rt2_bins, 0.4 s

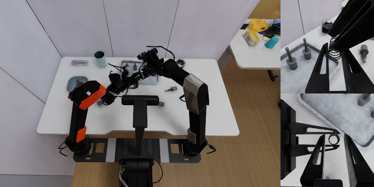R 374 -35 186, 53 36 -76, 57 -82 0, 27. L 375 -32 165, 57 -82 0, -82 -57 0, 17. Camera -163 -8 873, 49 -1 -87, 1 -100 2

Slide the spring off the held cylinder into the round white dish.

0 128 128 127 129 129 128 241 129 128 128 128 128 128 246
